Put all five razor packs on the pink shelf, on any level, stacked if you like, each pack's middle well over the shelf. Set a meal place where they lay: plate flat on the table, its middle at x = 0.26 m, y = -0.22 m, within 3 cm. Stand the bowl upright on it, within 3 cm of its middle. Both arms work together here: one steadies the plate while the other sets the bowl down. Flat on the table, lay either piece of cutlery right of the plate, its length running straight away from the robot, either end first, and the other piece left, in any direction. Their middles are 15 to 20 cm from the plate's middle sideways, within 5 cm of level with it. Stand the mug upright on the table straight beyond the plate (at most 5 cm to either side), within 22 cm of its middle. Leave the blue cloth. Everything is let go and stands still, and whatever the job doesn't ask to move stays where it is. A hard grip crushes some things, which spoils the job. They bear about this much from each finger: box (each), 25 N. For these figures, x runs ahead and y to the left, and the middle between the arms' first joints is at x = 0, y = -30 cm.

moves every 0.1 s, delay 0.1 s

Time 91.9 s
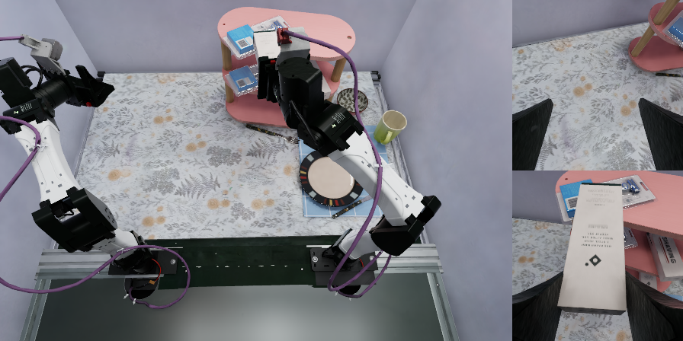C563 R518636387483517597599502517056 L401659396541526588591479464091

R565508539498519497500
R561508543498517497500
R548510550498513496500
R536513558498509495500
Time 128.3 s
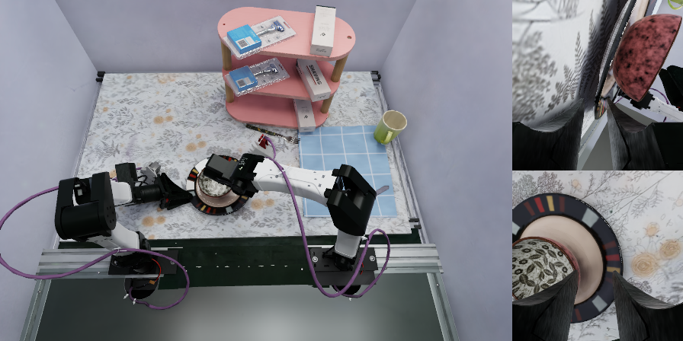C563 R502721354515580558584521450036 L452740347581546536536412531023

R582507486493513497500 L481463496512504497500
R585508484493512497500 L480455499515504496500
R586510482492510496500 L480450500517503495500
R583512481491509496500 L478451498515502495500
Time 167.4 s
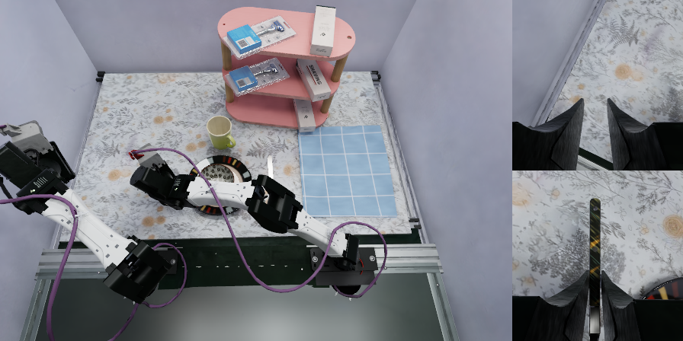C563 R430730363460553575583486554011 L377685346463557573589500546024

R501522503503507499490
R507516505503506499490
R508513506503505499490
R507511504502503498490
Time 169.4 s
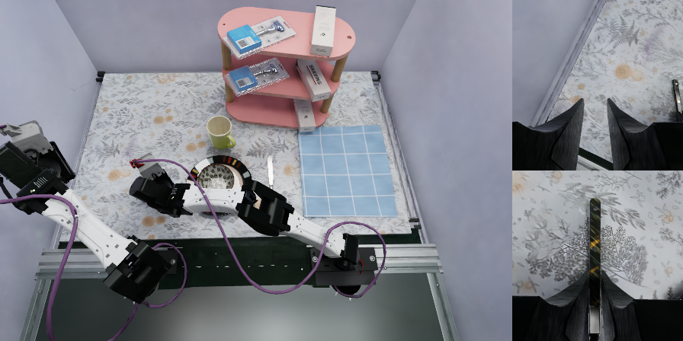C563 R428739362462552576584487552011 L377685346463557573589500546024

R503503500
R503503500
R503503499
R502503499
R503502499
R503502500
R503502500
R502503499
R502502499
R502502499
R502502499
R502502499
R502502499499500498523
R502502500499500498523
R502501500499500498521
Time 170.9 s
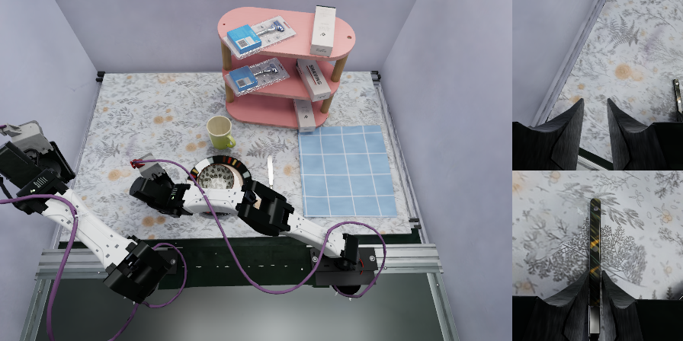C563 R429739362463551577585485550022 L377685346463557573589500546024

R496501497498497500500
R495494494497497500500
R496486493497497499500
R494472492497497500500
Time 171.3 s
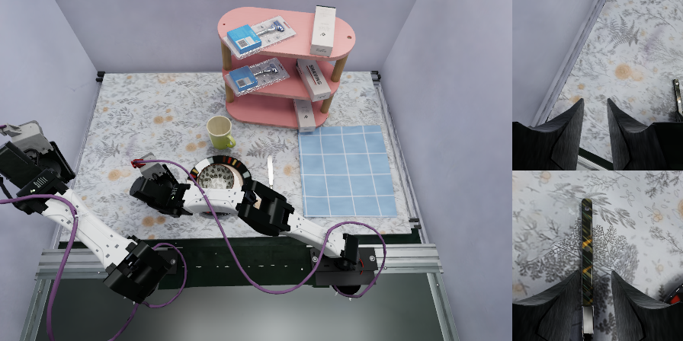C563 R430739363465551578586483549033 L377685346463557573589500546024

R492459493498498502500
R493448490499498505500
R492439486500498508500
R496433478500498510500
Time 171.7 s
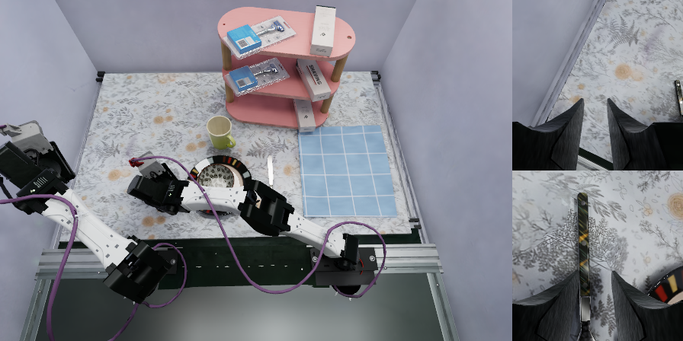C563 R433737361470557577584477550033 L377685346463557573589500546024

R497420473501498512500
R496415475502499514500
R496421479502500515500
R496439488502501513500
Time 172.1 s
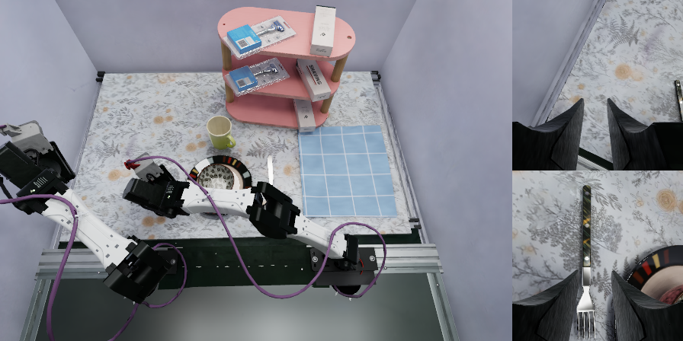C563 R435725353468558575582477553033 L377685346463557573589500546024

R496453494502501511500
R495462499502502510500
R493462500503502511500
R490461501503501513500
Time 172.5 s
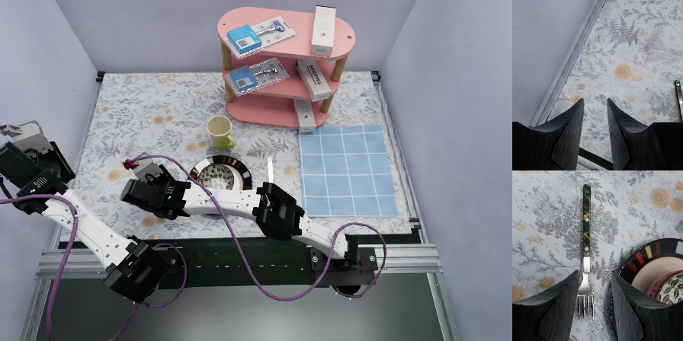C563 R437721351469559574582477553033 L377685346463557573589500546024

R488460501503501513500
R488460501503501514500
R488460501503501514500
R488461501503501513500
R489467501503501511500
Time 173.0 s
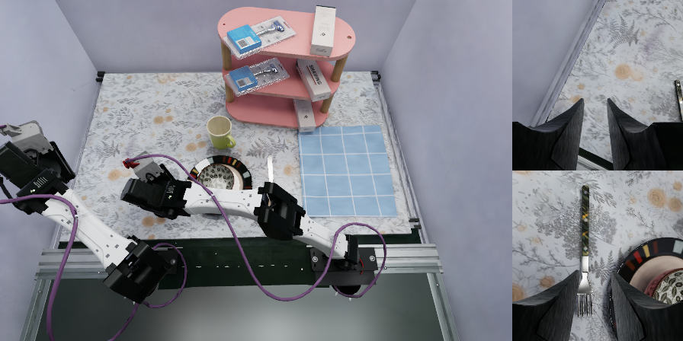C563 R437718351467558575583479552033 L377685346463557573589500546024

R491480502502500508500
R494493502501500504500
R497503501
R500506501
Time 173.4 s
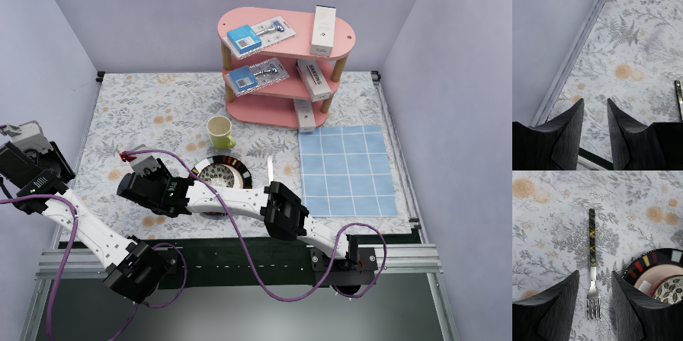C563 R434710351462552576585486551033 L377685346463557573589500546024

R501506500
R501506500
R501506500
R501506500
R501506500
R501506500
R501505500
R501505500
R501505500
R500505500
R500505500
R500505500
R500505500
R500505500
R500505500
R500504500
R500503499
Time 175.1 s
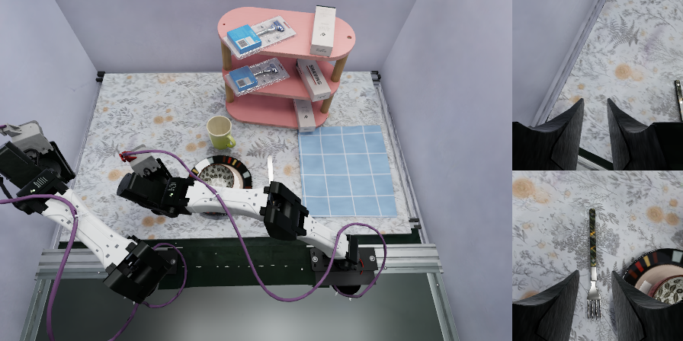C563 R434710351463553576585486551033 L377685346463557573589500546024

hold
hold
hold
hold
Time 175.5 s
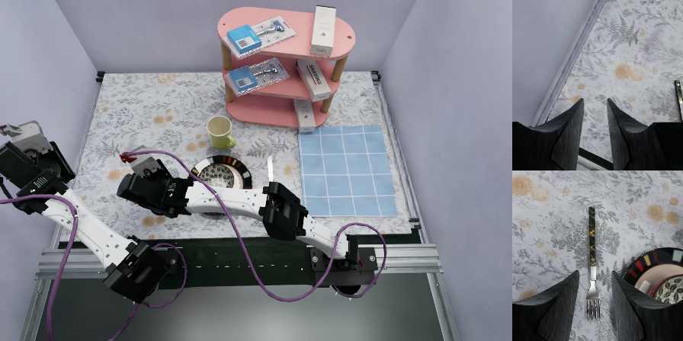C563 R434711351463553576585485551033 L377685346463557573589500546024

hold
hold
hold
hold
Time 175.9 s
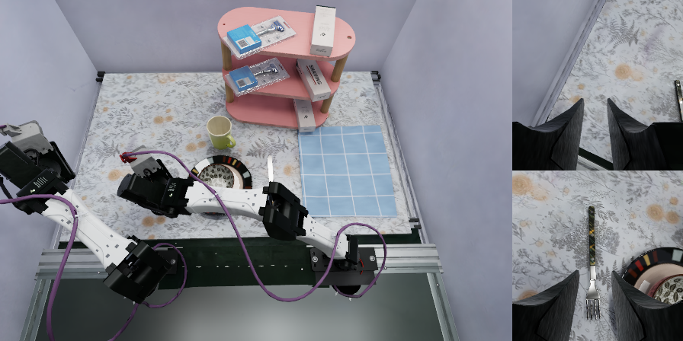C563 R434711351463553576585485551033 L377685346463557573589500546024

done
